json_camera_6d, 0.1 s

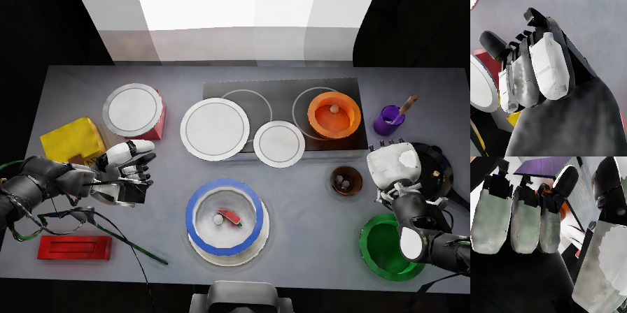R 336 50 813, -26 21 94, 6 98 -20, 22, tips 44 96 66, 46 47 71, 26 75 5, 39 74 -10, 51 73 -28. L -189 -11 789, 58 -70 41, -5 47 88, 24, tips 19 -97 76, 19 -46 77, 18 -73 13, 35 -73 3, 51 -72 -7. Camera 870, -4 -36 -93
{"right": {"position": [0.336, 0.050, 0.813], "rotation": [0.964, 0.000, 0.266, 0.055, 0.978, -0.201], "gripper": 0.022, "thumb": [0.044, 0.096, 0.066], "index": [0.046, 0.047, 0.071], "middle": [0.026, 0.075, 0.005], "ring": [0.039, 0.074, -0.010], "little": [0.051, 0.073, -0.028]}, "left": {"position": [-0.189, -0.011, 0.789], "rotation": [0.812, 0.532, -0.239, -0.052, 0.474, 0.879], "gripper": 0.024, "thumb": [0.019, -0.097, 0.076], "index": [0.019, -0.046, 0.077], "middle": [0.018, -0.073, 0.013], "ring": [0.035, -0.073, 0.003], "little": [0.051, -0.072, -0.007]}}

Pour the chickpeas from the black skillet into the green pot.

{"right": {"position": [0.363, 0.057, 0.813], "rotation": [0.974, 0.105, 0.201, -0.055, 0.969, -0.240], "gripper": 0.031, "thumb": [0.044, 0.097, 0.066], "index": [0.046, 0.047, 0.072], "middle": [0.026, 0.075, 0.005], "ring": [0.039, 0.074, -0.010], "little": [0.051, 0.073, -0.028]}, "left": {"position": [-0.189, -0.012, 0.789], "rotation": [0.813, 0.531, -0.239, -0.052, 0.474, 0.879], "gripper": 0.028, "thumb": [0.019, -0.096, 0.076], "index": [0.019, -0.047, 0.077], "middle": [0.018, -0.073, 0.013], "ring": [0.035, -0.073, 0.003], "little": [0.051, -0.072, -0.007]}}
